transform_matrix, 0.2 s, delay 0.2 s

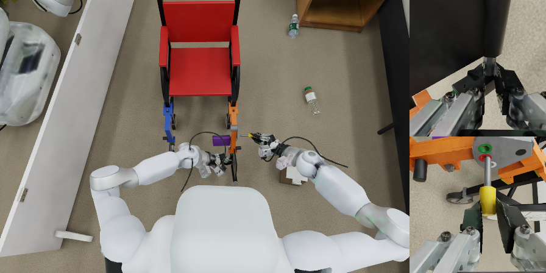R 495 -172 271, 56 66 -51, 63 6 77, 16. L 406 -97 114, 14 -71 -69, -40 59 -70, 12. Camera 45 21 1440, 35 2 -94, 6 -100 0
right matrix: -0.542 0.630 0.555 0.495 0.749 0.062 0.660 -0.172 0.382 0.774 -0.506 0.271; gripper: 0.016
left matrix: -0.905 -0.404 0.136 0.406 -0.372 0.594 -0.713 -0.097 0.207 -0.696 -0.687 0.114; gripper: 0.012

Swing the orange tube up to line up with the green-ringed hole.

right matrix: -0.542 0.631 0.555 0.494 0.749 0.063 0.660 -0.173 0.381 0.773 -0.506 0.271; gripper: 0.000
left matrix: -0.852 -0.523 0.012 0.376 -0.368 0.583 -0.725 -0.101 0.372 -0.622 -0.689 0.141; gripper: 0.000
